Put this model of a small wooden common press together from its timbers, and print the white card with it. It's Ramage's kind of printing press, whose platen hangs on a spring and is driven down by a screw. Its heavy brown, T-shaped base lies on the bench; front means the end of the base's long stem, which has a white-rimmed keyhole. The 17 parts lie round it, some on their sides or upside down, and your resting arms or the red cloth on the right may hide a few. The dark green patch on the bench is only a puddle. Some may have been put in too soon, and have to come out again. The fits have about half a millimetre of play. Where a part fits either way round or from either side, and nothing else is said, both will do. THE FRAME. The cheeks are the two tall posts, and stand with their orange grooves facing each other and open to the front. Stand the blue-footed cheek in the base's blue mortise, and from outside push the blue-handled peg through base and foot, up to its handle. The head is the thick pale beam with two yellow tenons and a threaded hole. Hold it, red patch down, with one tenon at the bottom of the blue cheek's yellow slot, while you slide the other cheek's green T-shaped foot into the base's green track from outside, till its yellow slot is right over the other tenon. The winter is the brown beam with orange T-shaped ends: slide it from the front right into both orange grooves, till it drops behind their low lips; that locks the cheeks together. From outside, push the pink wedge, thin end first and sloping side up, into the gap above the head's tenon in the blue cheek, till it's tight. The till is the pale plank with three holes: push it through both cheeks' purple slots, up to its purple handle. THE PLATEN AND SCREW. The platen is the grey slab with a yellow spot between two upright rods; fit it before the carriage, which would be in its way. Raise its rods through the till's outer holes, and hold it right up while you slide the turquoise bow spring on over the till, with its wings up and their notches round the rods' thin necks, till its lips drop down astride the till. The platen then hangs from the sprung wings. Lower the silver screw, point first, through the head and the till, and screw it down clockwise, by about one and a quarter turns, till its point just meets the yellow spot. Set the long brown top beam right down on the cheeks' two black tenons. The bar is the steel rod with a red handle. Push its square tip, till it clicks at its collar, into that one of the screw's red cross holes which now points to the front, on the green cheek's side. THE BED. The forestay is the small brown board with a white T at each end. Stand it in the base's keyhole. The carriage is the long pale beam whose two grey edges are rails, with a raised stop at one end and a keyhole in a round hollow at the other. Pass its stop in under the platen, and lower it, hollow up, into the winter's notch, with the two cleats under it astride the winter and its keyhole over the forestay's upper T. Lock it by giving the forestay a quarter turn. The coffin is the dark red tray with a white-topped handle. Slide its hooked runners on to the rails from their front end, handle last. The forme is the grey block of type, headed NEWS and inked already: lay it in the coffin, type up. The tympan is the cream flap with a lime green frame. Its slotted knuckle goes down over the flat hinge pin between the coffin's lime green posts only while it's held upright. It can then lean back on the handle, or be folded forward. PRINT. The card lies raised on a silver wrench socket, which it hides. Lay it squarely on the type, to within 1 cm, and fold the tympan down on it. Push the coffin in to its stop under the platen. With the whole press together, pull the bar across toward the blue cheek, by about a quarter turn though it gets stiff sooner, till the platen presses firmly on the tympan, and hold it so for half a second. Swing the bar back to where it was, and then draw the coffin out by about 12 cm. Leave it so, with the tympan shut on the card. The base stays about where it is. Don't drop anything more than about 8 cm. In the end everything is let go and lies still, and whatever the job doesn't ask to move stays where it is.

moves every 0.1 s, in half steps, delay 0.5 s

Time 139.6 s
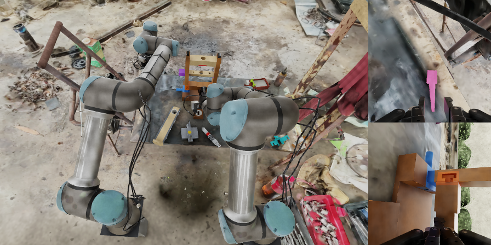C557 R528739462483538591495407537000 L453740489490598485415500553033

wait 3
L502524496500504500500
L502546494500506500500
L502564494500506500500
L502574494
L502568494
L502562494
L500546496
